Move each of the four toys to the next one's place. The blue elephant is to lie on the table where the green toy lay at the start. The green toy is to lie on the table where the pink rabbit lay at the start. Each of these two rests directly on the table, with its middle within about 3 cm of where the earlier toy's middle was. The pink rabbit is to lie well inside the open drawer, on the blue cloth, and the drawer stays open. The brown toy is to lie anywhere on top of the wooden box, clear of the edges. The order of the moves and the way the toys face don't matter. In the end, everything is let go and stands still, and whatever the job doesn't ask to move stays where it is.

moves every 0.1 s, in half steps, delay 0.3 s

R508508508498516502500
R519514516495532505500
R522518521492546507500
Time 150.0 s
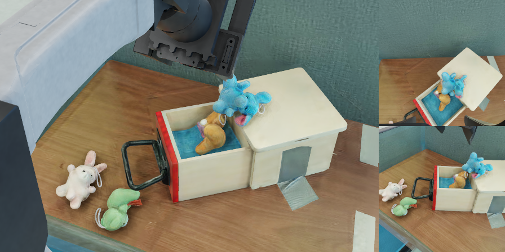C543 R504602395528569566592501460074

R520528519490552510500
R518534510487556511500
R516534502487556513500
R515534497485558513500
R512538492482558515500
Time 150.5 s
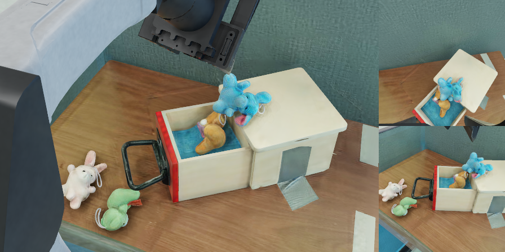C543 R507602400539570560582504443074

R508542490480558516500
R509544486480556516500
R508544483482556516500
R506544483482556516500
R505542485482556516500
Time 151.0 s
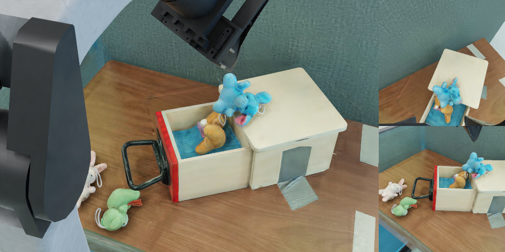C543 R510603404550574546560509420074

R503542484482556516500
R503542484484556517500
R502544482484556515500
R502542482484556515500
R502542482484556515500
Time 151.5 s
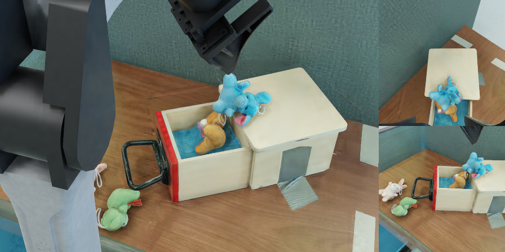C543 R513605406555579528531513406074

R502540484486554515500
R502540482486554515500
R504542482487554513500
R505540485487552513500
R504538480486540509500
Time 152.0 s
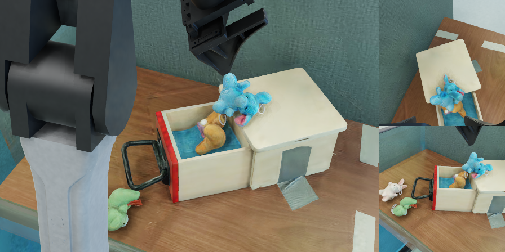C543 R514607409554583513500516401074

R504538480486530507500
R505536479484524507500
R509536486485520505500
R512536490485520505500
R513538489485520505500
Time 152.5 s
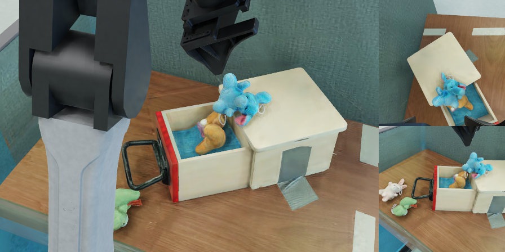C543 R514609410551586504479517404074

R510536482485516505500
R509534477485512505500
R506530473483508504500
R506530475483506504500
R506530475483506504500
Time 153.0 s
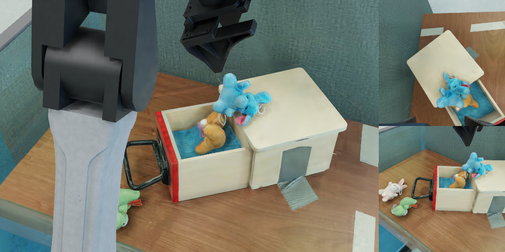C543 R515610413550587502472518406074

R505530477483506504500
R504526480485506503500
R503518486489504502500
R502506492
R503498497
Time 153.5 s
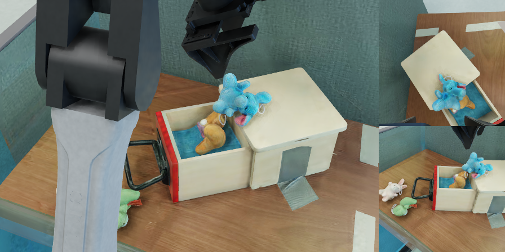C543 R516613411548587496469512406074

R502496500
R502496502
R502496502
hold
hold
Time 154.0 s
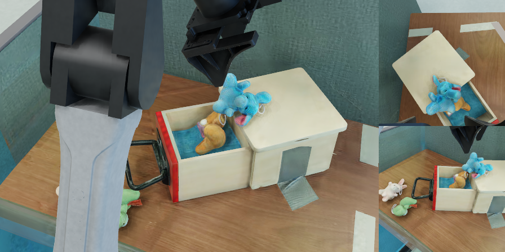C543 R516614409548587493468510406074

hold
R511522496495500503500
R520544492489500506500
R531570489482500508500
R536592485475500513500
R525586489479496510500
R516570493488494508500
R504546499497492505500
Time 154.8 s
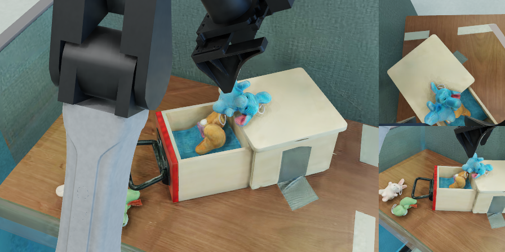C543 R521620407546588486464503407074

R503532505502492502500
R502522509503494503495
R500516508503494503495
R500512508503494503495
R498512508503494503495
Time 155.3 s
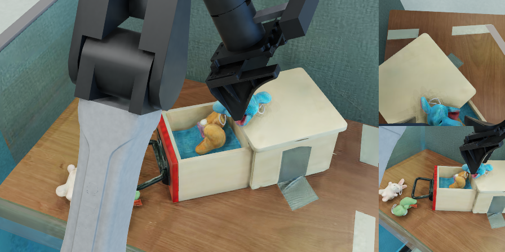C543 R523628405544588479464496407070

R496512507502494502495
R497512505502494502495
R495508505502496502495
R495506503502498502495
R495506503502498502495
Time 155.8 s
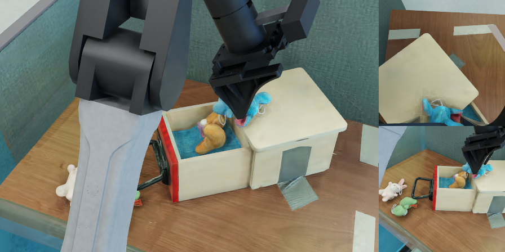C543 R524629406544588480465497406060

R495504503502500502495
R495504503502500502495
R502478498499500504508
R510452494
R525440499
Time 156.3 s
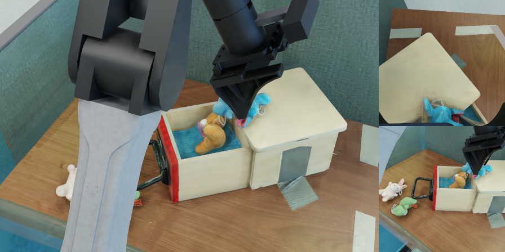C543 R524629406545588481467497406056

R539438498498500502500
R527462490493500503500
R509486477489500504500
R492500474487498505500
R488500479487498505500
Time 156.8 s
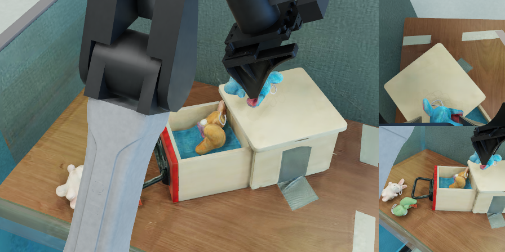C543 R530621410545588487466504406056

R490498481489498504500
R490498481489498504500
R493498486491500502500
R495496493
R498494498
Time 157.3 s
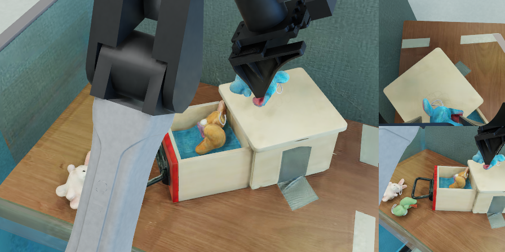C543 R529621407544588484466499406056

R500494500
R500496498
R501498496
R499500496
R501500496
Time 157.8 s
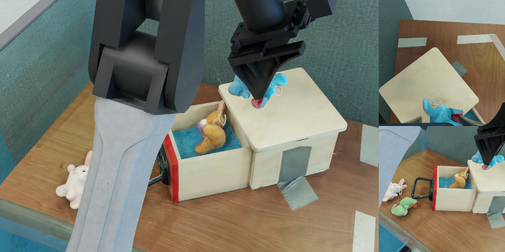C543 R529620407543588483466498406056

R501500496
R501500494
R499500494
R499500494
R523500497498484500500
R545500502498468500500
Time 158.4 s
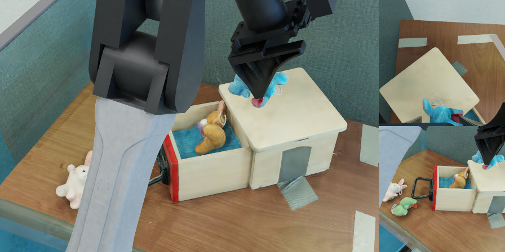C543 R529620407543588482466498406056

R556500506500454498500
R567502513507446497500
R566504525511442496500
R558496533517438498500
R556480541524436495500
R556476541526436494500
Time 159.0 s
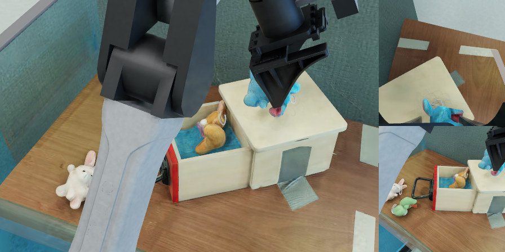C543 R536624403543589483487487402056

R559478538526440494500
R559480538526446492500
R551482536525456491500
R539484535525468491500
R531484536523478491500
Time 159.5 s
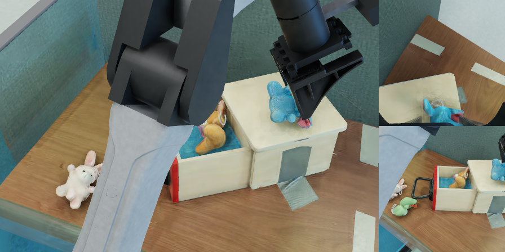C543 R545628403542591498519489403056

R526486532523486491500
R524488530523490491500
R525492526520492492500
R525492526520494492500
R525496524520494494500
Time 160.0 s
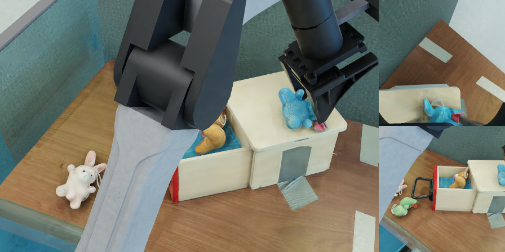C543 R548630404542591504530490405056

R524502522518496494500
R522500521517496496500
R520500521517496496500
R520500521517496496519
R518500520515496495519
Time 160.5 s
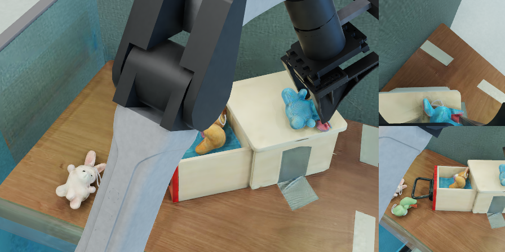C543 R549630405543590506531491405056

R516498520515496495510
R517492524517496496500
R517490524515496495500
R516490522514498493500
R516490522512498492500
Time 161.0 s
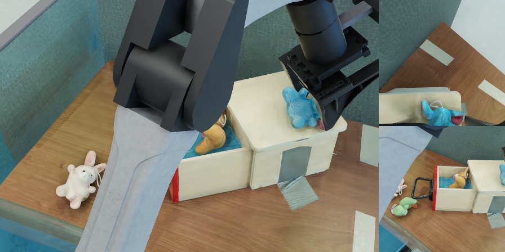C543 R549631405541591507532493406074

R513490517510500494500
R511488517508500493500
R505492507
R500494500
R497496495
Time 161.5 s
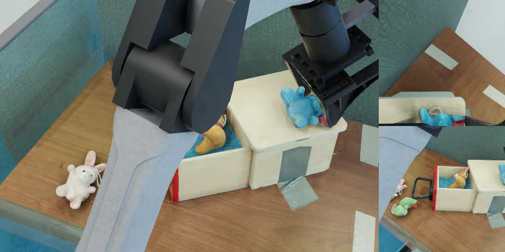C543 R551631407544589513533497406074

R495496495
R495496495
R495496495
R495496495
R495496495
R495496495
R495498495
R497500495
R497502495
R497504497
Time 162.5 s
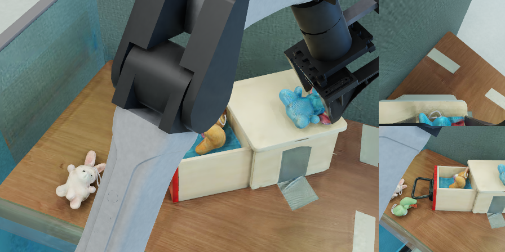C543 R552630408545588514533498406074

R497502497
hold
hold
hold
hold
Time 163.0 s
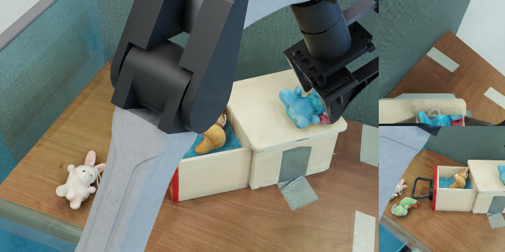C543 R551630407544589513533498406074

hold
R495470497498500502500
R488442491
R477410495500494498500
R466398495503488495500
R441428489506474491500
R422456491507460487500
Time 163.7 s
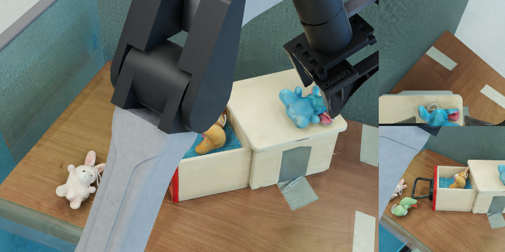C543 R551623407544589513533498406074

R410490488509452486500
R420514503512448484500
R457518519513462487500
R462518524517462487495
R457516525520458486495
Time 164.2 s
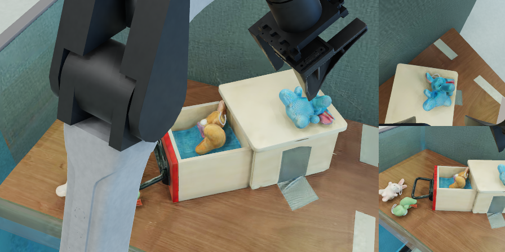C543 R534615399544587522551496414074

R461512520517466487495
R450510522519462488495
R450512524521458486495
R457516517517466489496
R457516517516468491500
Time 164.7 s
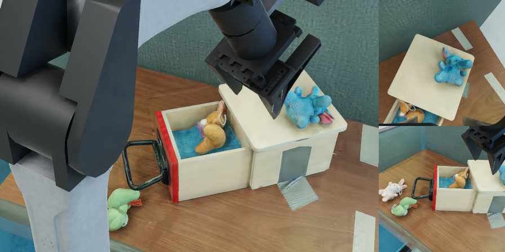C543 R524619398542584534568496426060

R465514521516470491500
R462518514514472493506
R464514513511474494500
R472510516511480496500
R476510517511486496500
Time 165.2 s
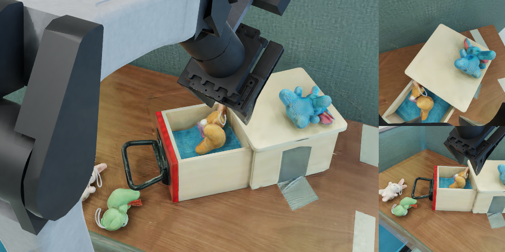C543 R514623395537581545580497440057

R480510516509490498500
R480512514509490498500
R483510513509492498500
R483510511509492498500
R483510511507494497500
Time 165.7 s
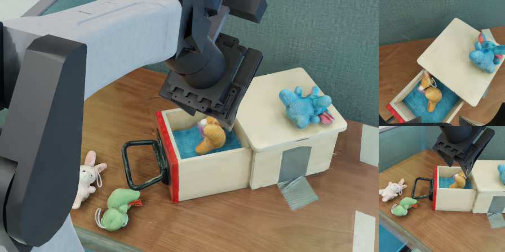C543 R509625395534580549584497446057

R489508514506494499500
R493506515506496499500
R497506514506498499500
R497506514506498499500
R497506514506498499500
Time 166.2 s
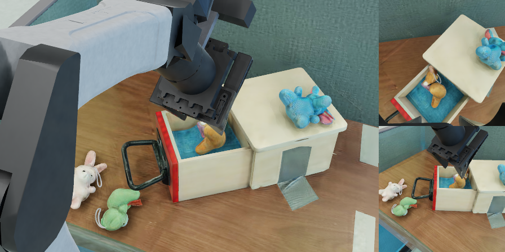C543 R507626394533579551585498448057

R497506514506498499500
R497504512
R500500510
R500500508
R499500504
hold
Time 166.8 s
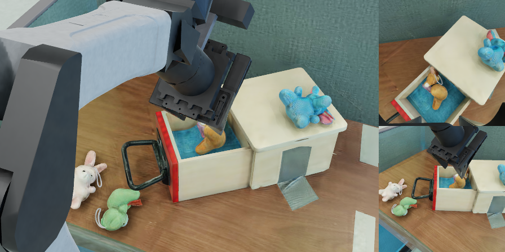C543 R506626395534578553586498448057

R498504498
R498504498
R498504498
hold
hold
R498504498
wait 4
R506516510499496496495
R510528519497494493495
R515540526496490489500
R518544531495488487500
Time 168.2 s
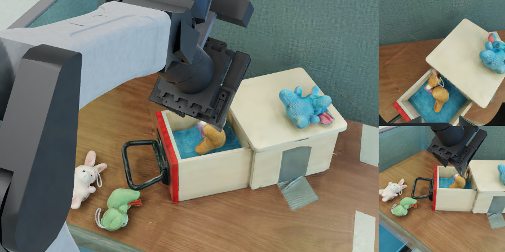C543 R506626396533577554586499449055

R520540529497488485500
R520534529499490485500
R522530530501494488500
R523532528500496490500
R523528524500498492500
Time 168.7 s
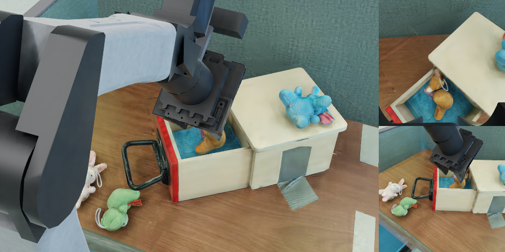C543 R507635399532578553589495454052

R520526519500500492500
R519518515501500494500
R520516513501500494500
R519510508499500494495
R515508507499500494495
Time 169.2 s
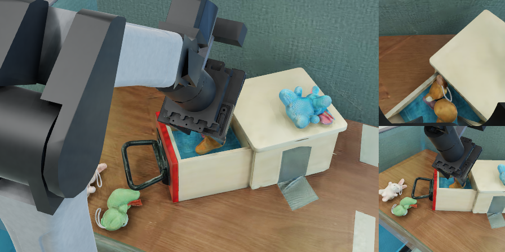C543 R508641403532578554589494456052

R513506505499500494494
R516504503499500494494
R514504501499500496495
R514506501497502495494
R510506500499500496494
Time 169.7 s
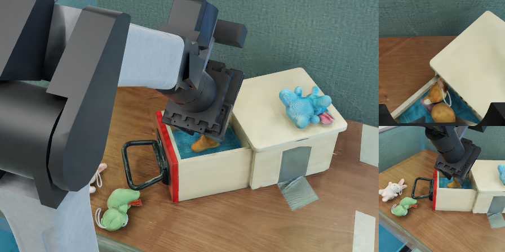C543 R508641404532577554590493456037

R508502500499500496494
R508498500499502496494
R506498499498502498494
R504498499500502498494
R504498501500502500495
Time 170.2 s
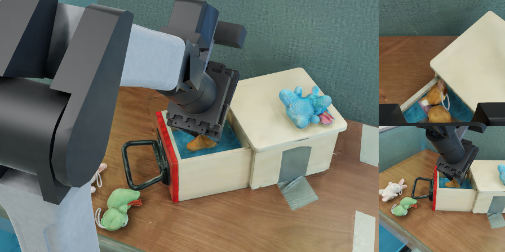C543 R509642404533577554590492457024

R502498500500502500494
R502498500500500500495
R502498500500500500495
R490484490500500500507
R480472479
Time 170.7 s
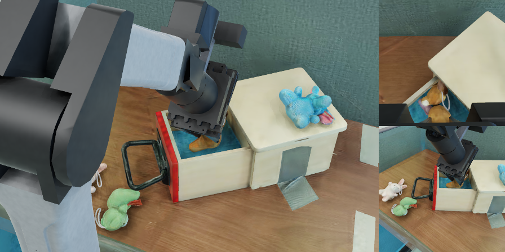C543 R509642404534577554590491457023

R477456476
R477440472
R480448479
R487460487
R491470496
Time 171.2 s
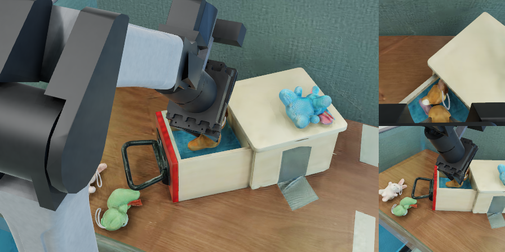C543 R508640402534578553590490457023

R490474498
R490474500
R492474500
R491474502
R496482501
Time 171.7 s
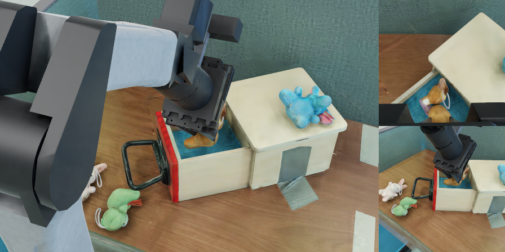C543 R508638400534578552590489457023

R496492501
hold
R498504498
hold
hold
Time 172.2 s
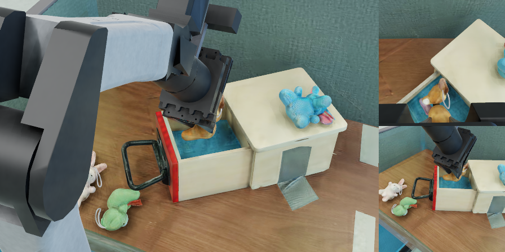C543 R507634400534577553589491456023

hold
R500486498500502502500
R501470494498504502500
R505454497498512502500
R510444500500520500500
R516444500498530500500
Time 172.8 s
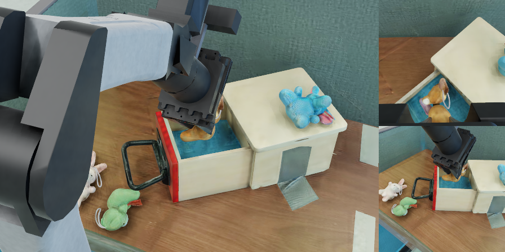C543 R507633400534578552589491456023

R518448500496538499500
R526456504496546501500
R531470509491550502500
R539494511489550504500
R544504514487550503500
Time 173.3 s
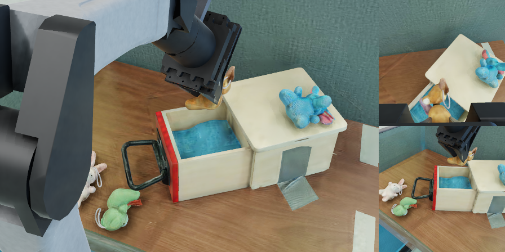C543 R510617404544575550580492441023

R548516517489552504500
R553522520491552502500
R553534520493552503500
R555544520493552503500
R552556516493546503500
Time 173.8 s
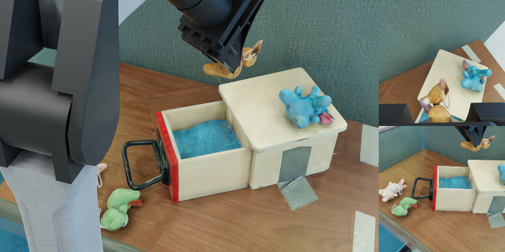C543 R518612411556575535560493420023

R549558511493540503500
R540558505493530503500
R534548503494524501500
R526544502494516501500
R523542499494512501500
